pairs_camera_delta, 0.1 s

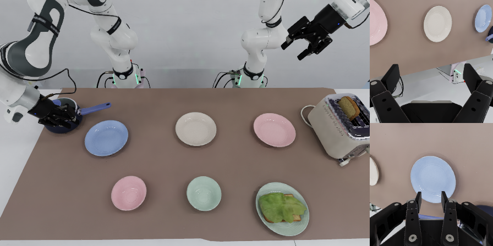R -442 3 838, 39 44 81, -90 35 24, 40. L 358 -236 726, -53 53 67, -85 -25 -47, 88. Camera 886, 1 -59 -81

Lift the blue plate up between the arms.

R: position x=-14 y=+20 z=+20 rotation rx=+1.1 ry=+3.8 rz=-8.7 grip=-1 | L: position x=-24 y=-43 z=+9 rotation rx=-1.0 ry=-7.7 rz=+5.6
